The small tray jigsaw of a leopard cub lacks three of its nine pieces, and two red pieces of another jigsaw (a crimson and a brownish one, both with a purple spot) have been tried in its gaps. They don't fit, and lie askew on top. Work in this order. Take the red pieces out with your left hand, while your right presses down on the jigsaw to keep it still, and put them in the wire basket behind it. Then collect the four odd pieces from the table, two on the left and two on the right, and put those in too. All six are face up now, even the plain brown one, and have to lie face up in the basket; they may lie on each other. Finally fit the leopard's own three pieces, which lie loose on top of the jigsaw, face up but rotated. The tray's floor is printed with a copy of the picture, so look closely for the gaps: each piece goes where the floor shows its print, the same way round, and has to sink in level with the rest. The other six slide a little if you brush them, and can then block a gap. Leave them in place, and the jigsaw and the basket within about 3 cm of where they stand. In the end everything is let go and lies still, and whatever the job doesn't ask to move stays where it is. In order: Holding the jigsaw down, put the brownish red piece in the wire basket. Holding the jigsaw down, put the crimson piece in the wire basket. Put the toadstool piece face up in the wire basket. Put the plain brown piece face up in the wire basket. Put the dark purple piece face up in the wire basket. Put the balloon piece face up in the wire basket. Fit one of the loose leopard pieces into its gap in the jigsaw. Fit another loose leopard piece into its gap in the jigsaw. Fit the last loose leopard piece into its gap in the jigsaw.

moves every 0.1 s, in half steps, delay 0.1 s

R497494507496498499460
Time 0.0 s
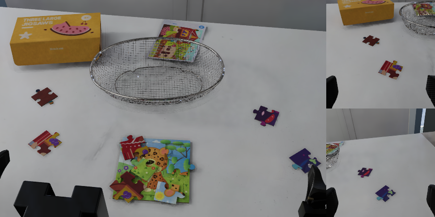C548 R563614319513523596599507485100 L421624338521541589597499478100

R496486511493496497460
R489476524489492494460
R487464534491488491460
R483462547491486491460 L510494501492504499462
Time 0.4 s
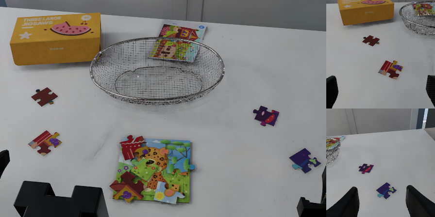C548 R562613321511529595599505487044 L421624338521541589597499478100

R480464554491484491471 L518490499484510498462
R474470560491484491487 L536482501474516500477
R471474563491482491500 L549476503465522499500
R465482568490482489500 L555476506462522502500
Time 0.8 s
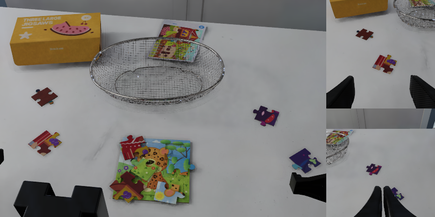C548 R558609329503536593600502496003 L424624338525551582596498472062

R462488570492480489500 L560480509460522504500
R456496573492478489500 L566488511460522506500
R452502576492478489500 L567494513461520508500
R448510574491478491500 L567500513461518512500
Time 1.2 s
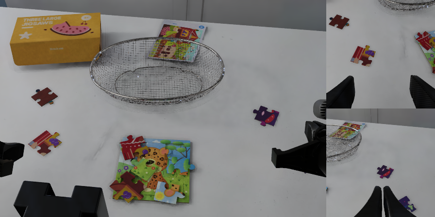C548 R552609339494543590600498508003 L434621339533569564592492461062

R446516571491476491500 L568504512464518513500
R459512552495482493500 L552504509473512510500
R457518549495482495500 L550510507477512511500
R449528552493480497500 L555516506476514514500
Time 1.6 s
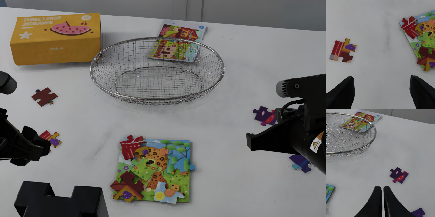C548 R544614349487551585598494519003 L443622340533582546588490454062

R452522547496482499500 L551514507477512511500
R448526544496480499500 L553518504480512513500
R444534543494478499500 L559528500478512515500
R443536541494480499500 L557526500480512515500
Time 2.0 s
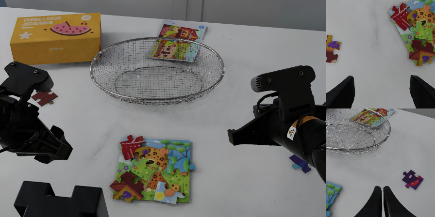C548 R537619356480555581596494529003 L452626341529590532585491449062

R441542537494480499500 L556530498480512517500
R438546535492480499500 L558534494481512519500
R440548533492480499500 L557536492481512519500
R440552529492480499500 L557542488483510519500
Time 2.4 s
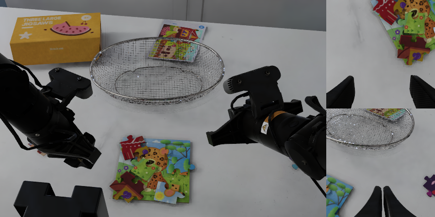C548 R528628361472560575592495539003 L461632341522596519582492444062

R437556525492478501500 L555546486483510521500
R440556521492480501500 L552546484485510520500
R454540515494484503500 L539532488488508516500
R461532510496486503500 L531526487492506511500
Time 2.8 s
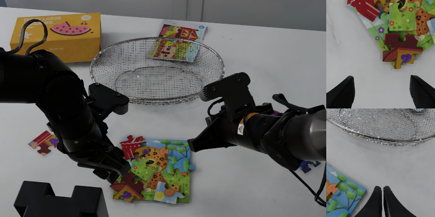C548 R519637364465565567587497549003 L470640338512599508579496439062

R465528509496488503500 L525524488494506511500
R467528509496490501500 L525524488494506511500
R471524506498492500500 L521520489495504509500
R477518505498492502500 L515514492497504508500
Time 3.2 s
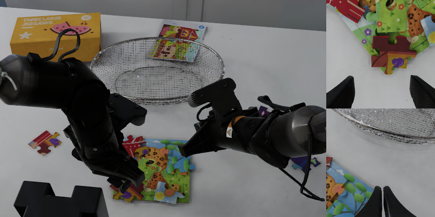C548 R514643365461567563585499553003 L474645337506600504577497437062

R480514505500492502500 L513512492497502507500
R483512507 L511510494497502507500
R482514505500494502500 L511510494497502507500
R482514505 L511510492497502507500
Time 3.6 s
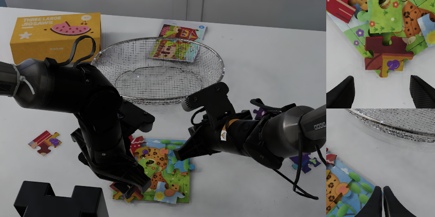C548 R512646365459568561583500556003 L475647336503600502577499436062

R487508506 L509506495
R489506506500496500500 L507504495
R489504508 L508504497
R491504505 L506502497
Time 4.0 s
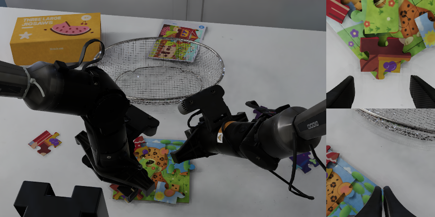C548 R510647365458568560582500557003 L476648335501600501576499435062

R494504503 L506500499
R496502503 L504500499
R496502503 L504500499
R496502503 L506500499
R496502503 L504500499
R496502503 L504500499
R496502503 L504498499
R496502503 L504498499
R496502503 L504498499
R496502503 L504498501
R497502505 L504498501
R499502504
R498500502
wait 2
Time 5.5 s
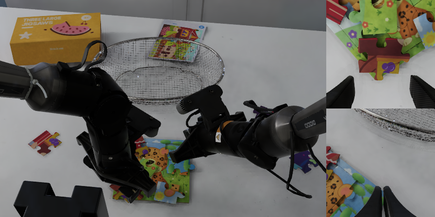C548 R509647365458568560582501557003 L477649335501600501576500435062

hold
hold
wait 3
R499512504
R499524506
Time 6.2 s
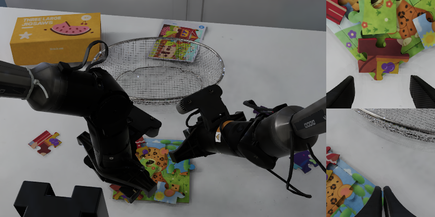C548 R509648365458568560582501557003 L477649335501600501576500435062

R501528506 L499512504
R501526504 L497522508500502500500
R503520504 L497528508
R503518504 L497530507
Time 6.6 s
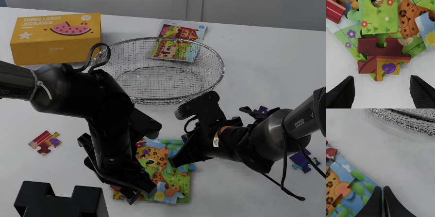C548 R509652366457568559581501559003 L477650335500600500576500435062

R506518497 L497526505
R507518495 L497520505
R509516493 L497514505
R510518488 L496512503
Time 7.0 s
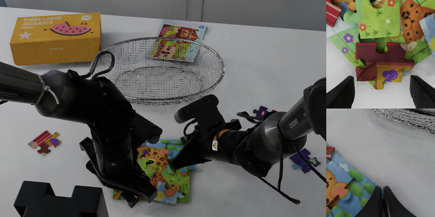C548 R508655366456567559581501559003 L477654335500600500576500435062

R512520488 L494510503
R514522488 L494510503
R516524486 L496508503
R518526483495502497500 L496508503
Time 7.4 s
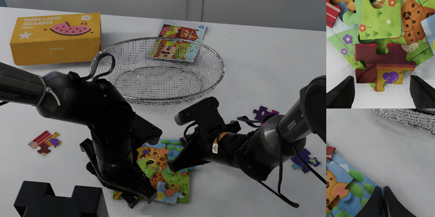C548 R508655366455565561581501559003 L477654335500600500576500435062

R518526483493502495500 L496506503
R518526483493502495500 L496506503
R518526483491502495500 L496506503
R518526483491502495500 L496506503
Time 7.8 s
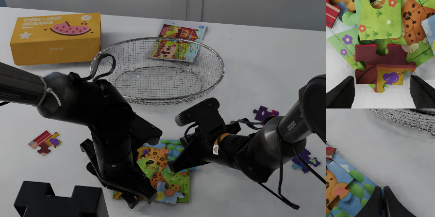C548 R508655366454564561580501559003 L477655335500600500576500435062

R518526483491504493500 L496504503
R518526483491504493500 L496504503
R518526483491502493500 L496504501
R518526483491502493500 L496504501
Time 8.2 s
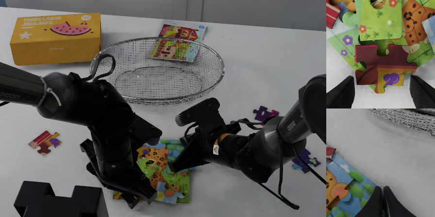C548 R508655366454564562580501559003 L477655335500600500576500435062

R518526483491502493500 L496504501
R518526483491504493500
R518526483491504493500
R518526483491502493500
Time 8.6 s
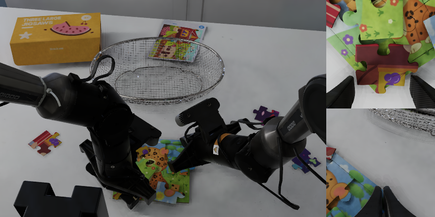C548 R508655366454564562580500559003 L476655335500600500576500435062

R518526483491502495500
R517526481491502495500
R518526483491504495500
R518526483491504493500
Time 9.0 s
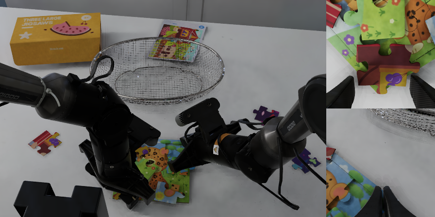C548 R508655366454564562581500559003 L476656336500600501575500434062

R517526481491502493500
R517526481491502493500
R517526481491502493500
R515526482491502493500
R517526481491502493500
R517526481491502493500
R517526481491502493500
R517526481491502493500
R517526481491502493500
R516524484491502495500 L500500500500500500495
R514522486491502495500 L500500500500500500495
R512520488491504495500 L500500500500500500492
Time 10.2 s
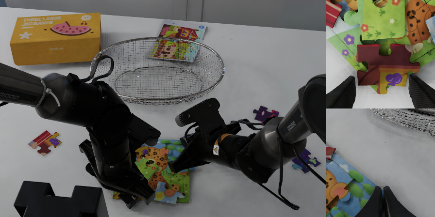C548 R508655366454564562580500560003 L476656336500600501575500434059

R512520488491504495500 L500500500500500500492
R512520488493502495500 L500500500500500500492
R510518488493502497500 L500500500500500500492
R510518488493502497500 L500500500500500500495
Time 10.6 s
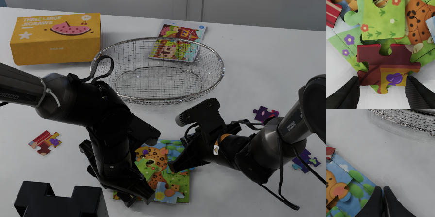C548 R508655366454564562580500559003 L476656336500600501576500434051

R512520488491502495500 L502500500500500500495
R512520488491502495500 L500500500500500500506
R512520488491502495500
R512518488493504497500
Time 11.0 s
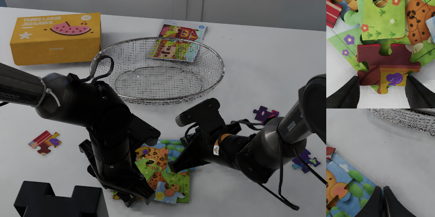C548 R508655366454564562580500559003 L476656336500600501576500434051

R512518488493504497500
R512518488493502497500
R512520488491502495500
R512520488491502495500
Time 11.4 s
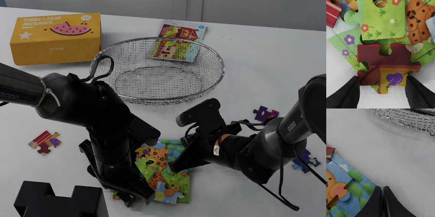C548 R508655366454564562581500559003 L476655336500600501576500434051

R512520488491502495500
R510518488492502497500
R510518488493502497500
R510518488493502497500
R510518488493502495500
R512520488491502495500
R512520488491502495500
R510518488491502495500
R510518488493502497500
R510518488493502497500
R510518488493502497500
R512520488491502495500
R512520488491502495500 L500490500
R512520488491502495500 L500480500
R510518488492502497500 L500458500
R510518488493502497500 L502436502
R510518488493502497500 L505404507502494498500
R512518488493502495500 L506382513503486495500
R512520488491502495500 L510384543505482495500
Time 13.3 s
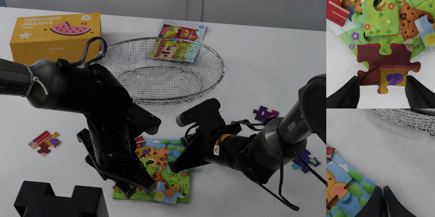C548 R508655366454564562581500559003 L477645336501600501576500435051

R512520488491502495500 L512398571505478495500
R510520488491502495500 L515432587505480495500
R510518488493502497500 L513464589504484497500
R510518488493502497500 L512488581502486500500
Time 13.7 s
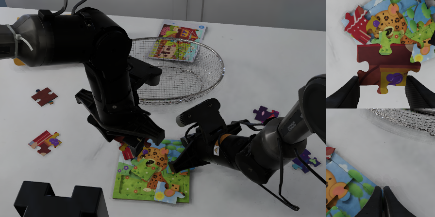C548 R508655366454564562581500559003 L480630347506600504583498444051

R510518488493502497500 L514496581504488497500
R512520488491502495500 L516494583505488495500
R512520488491502495500 L516494583507490495500
R512520488491502495500 L518494582507488495500
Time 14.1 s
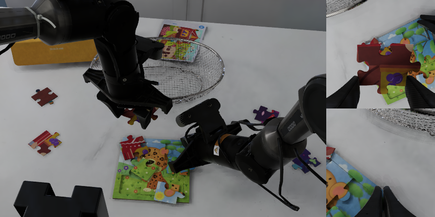C548 R508655366454564562581500559003 L483630362508599508587497451051

R510518488492502497500 L518496584507488493500
R510518488493502497500 L516496583507488493500
R510518488493502497500 L516494585509488493500
R510518488493502495500 L518494584511488492500
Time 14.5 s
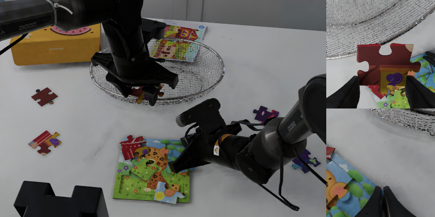C548 R508655366454564562581500559003 L486630376511599513590495457051

R512520488491502495500 L518494582511488490500
R512520488491502495500 L518502582509486491500
R510518488491502495500 L518510584509486491500
R510518488493502497500 L518516580507486493500
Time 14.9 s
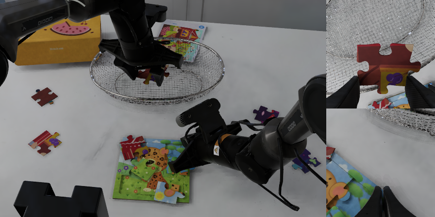C548 R508655366454564562581500559003 L489631389515597519592493462051

R510518488493502497500 L515536562503486495500
R510518488493502497500 L511548545498486498500
R512520488491502495500 L507552531496488499500
R512520488491502495500 L506544525498490498500
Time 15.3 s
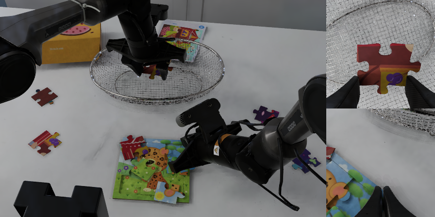C548 R508655366454564562581500559003 L491640399515597520595492469051

R512520488491502495500 L505534518498488498500
R510518488492502497500 L508524511498488498500
R510518488493502497500 L507518509498488498500
R510518488493502497500 L507514507498490498500
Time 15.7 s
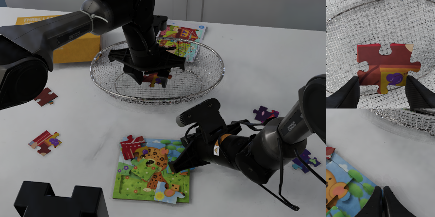C548 R508655366454564562581500559003 L491646401513597518596492474051

R510518488493502495500 L505512503498492500500
R512520488491502495500 L502508502498494500500
R512520488491502495500 L502508502498494500500
R510518488491502495500 L504508501498492498500
